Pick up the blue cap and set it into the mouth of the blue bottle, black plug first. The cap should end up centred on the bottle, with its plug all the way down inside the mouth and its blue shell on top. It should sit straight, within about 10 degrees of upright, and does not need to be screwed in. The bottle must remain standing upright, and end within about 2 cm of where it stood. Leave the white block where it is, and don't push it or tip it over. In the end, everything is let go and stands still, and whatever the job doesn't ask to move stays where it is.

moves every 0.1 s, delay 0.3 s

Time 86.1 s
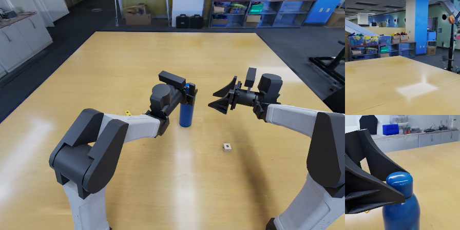C547 R543606376410508542542503590074 L522599389556485582582499443068

hold
hold
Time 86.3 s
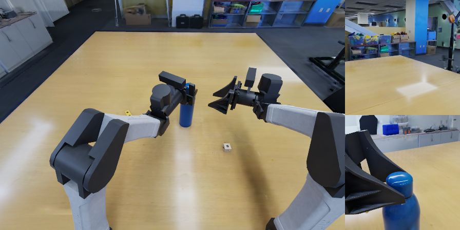C547 R543606376410508542542503590074 L522599389556486582582499443067

L496497494500500500507
L491495488500500500507
L485490478500500500505
L480476473
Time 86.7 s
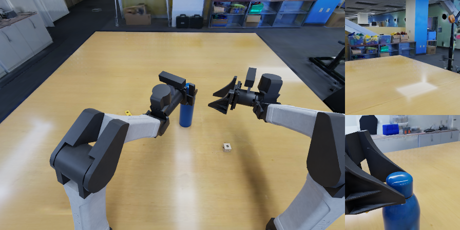C547 R543606376410508542542503590074 L522599389556486582582499443068

L480461473505500498500
L478452470506501497500
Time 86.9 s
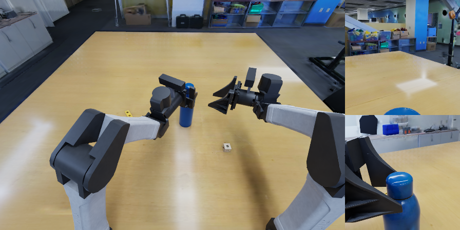C547 R543606376410508542542503590074 L521604387556490582582498443073

L474454466505500498500
L479466475503500499500
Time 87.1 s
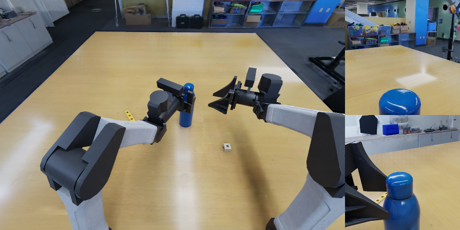C547 R543606376410508542542503590074 L519604383556491582582498443073

L485474487503500498500
L491485495
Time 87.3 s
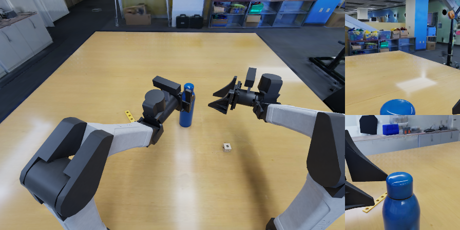C547 R543606376410508542542503590074 L517598378556489582582499443073

L493492497
L493491497
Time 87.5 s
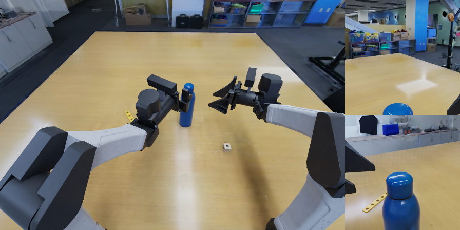C547 R543606376410508542542503590074 L514593374556487582583499444073

L493490497
L494489497
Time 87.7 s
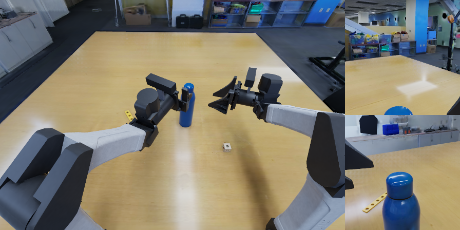C547 R543606376410508542542503590074 L514593374556487582583499444073

L497490497
L499494498
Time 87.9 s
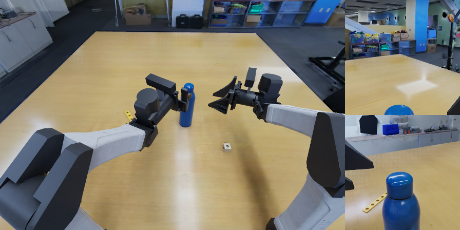C547 R543606376410508542542503590074 L513593374556487582583499444073

hold
hold
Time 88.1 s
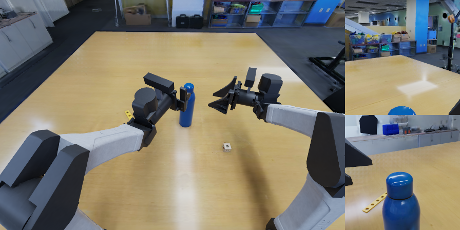C547 R543606376410508542542503590074 L512592373556486582583499444073

hold
hold
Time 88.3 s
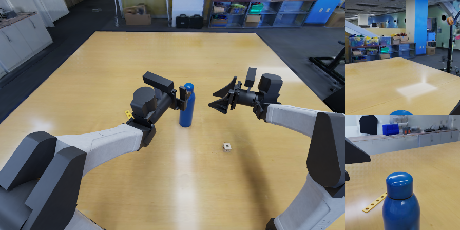C547 R543606376410508542542503590074 L512590373556485581582500443073

hold
hold
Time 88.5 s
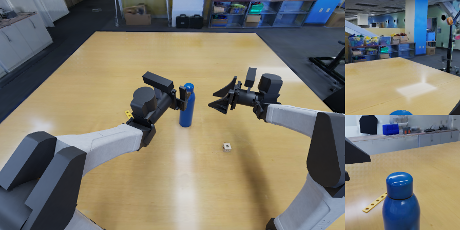C547 R543606376410508542542503590074 L512590373556485581582499443073

hold
hold
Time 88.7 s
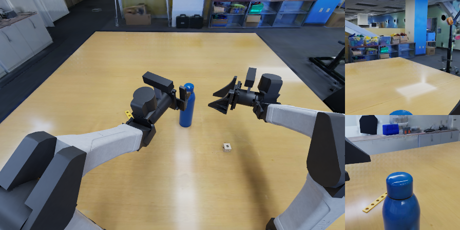C547 R543606376410508542542503590074 L512590373556485581582499443073

hold
hold
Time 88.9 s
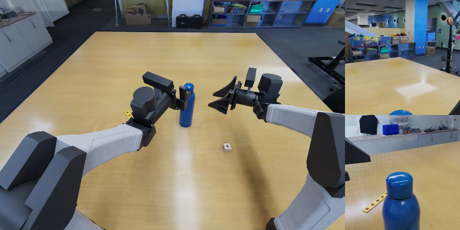C547 R543606376410508542542503590074 L512590373556485581582499443073

hold
hold
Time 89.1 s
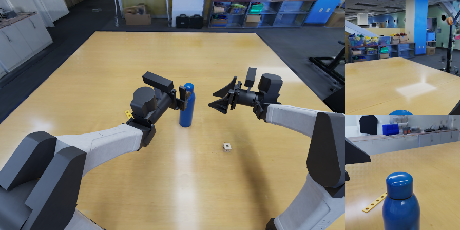C547 R543606376410508542542503590074 L512590373556485581582499443073

hold
hold
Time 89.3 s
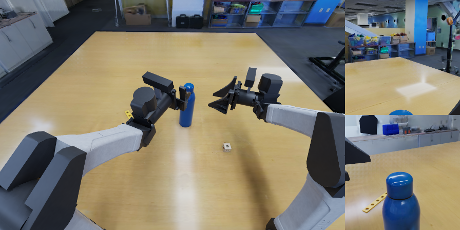C547 R543606376410508542542503590074 L512591373556485581582499443073

done
